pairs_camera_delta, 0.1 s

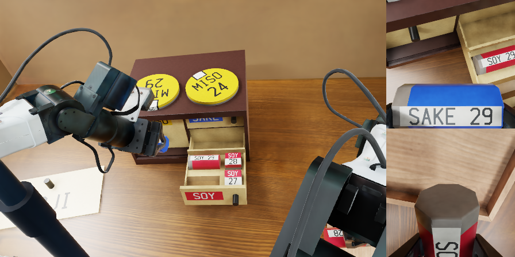R 283 193 606, 3 71 71, -2 71 -71, 34. L -100 26 713, 38 19 90, 91 11 -41, 75. Camera 700, -16 -69 -71

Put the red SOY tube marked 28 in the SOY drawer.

R: position x=-10 y=-23 z=+2 rotation rx=+1.3 ry=-6.3 rz=-9.6 grip=-34 | L: position x=-31 y=+1 z=-5 rotation rx=+4.9 ry=+7.4 rz=+6.7 grip=-41
